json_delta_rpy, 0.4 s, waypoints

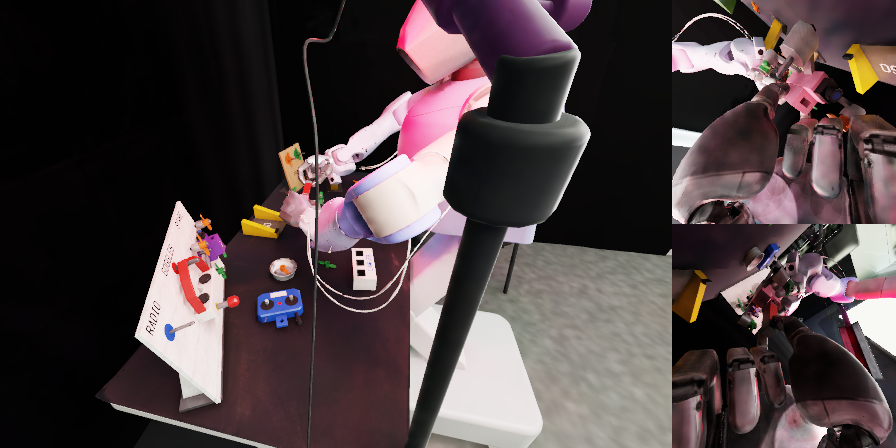R 461 -75 156, 4 92 -38, -99 -1 -14, 17, tips -48 -76 197, -46 -102 197, -28 -75 101, -8 -76 93, 11 -84 84. L 460 19 136, 8 -89 -45, 99 2 14, 28, tips -48 77 195, -47 114 194, -28 79 96, -7 80 91, 13 87 82. Camera 236 816 597, 12 -82 -55, -99 -15 0

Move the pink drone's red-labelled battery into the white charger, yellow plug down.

{"right": {"position": {"x": -0.6, "y": -7.5, "z": 1.7}, "rotation": {"roll": 0.1, "pitch": 0.1, "yaw": 0.0}, "grip": 0.11, "thumb": {"thumb_x": -0.1, "thumb_y": 0.3, "thumb_z": 0.1}}, "left": {"rotation": {"roll": 0.0, "pitch": 0.1, "yaw": 0.0}, "grip": 0.19, "thumb": {"thumb_x": -0.1, "thumb_y": -0.2, "thumb_z": 0.1}, "index": {"index_x": 0.0, "index_y": 0.1, "index_z": 0.0}}}
